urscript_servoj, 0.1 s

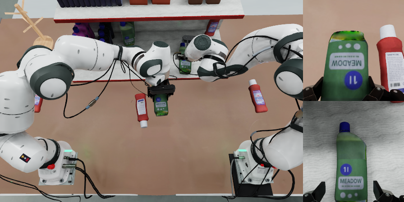R joints 29 22 1 -124 -41 162 73, 544 -200 101, 38 -2 -93, -8 -100 -2, 88. L joints -32 42 -28 -95 0 121 118, 292 -33 71, -39 -1 -92, -10 99 3, 78. Camera -94 15 1044, 36 0 -93, 0 -100 0
servoj([0.5110, 0.3755, 0.0243, -2.1709, -0.7072, 2.8242, 1.2749]) # right
rq_move(0) # right
servoj([-0.5649, 0.7323, -0.4954, -1.6602, -0.0056, 2.1174, 2.0569]) # left
rq_move(29) # left

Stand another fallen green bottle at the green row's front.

servoj([0.5214, 0.3643, 0.0109, -2.1763, -0.7138, 2.8210, 1.2814]) # right
rq_move(1) # right
servoj([-0.5887, 0.6059, -0.4619, -1.7233, 0.1179, 2.0917, 2.0109]) # left
rq_move(142) # left
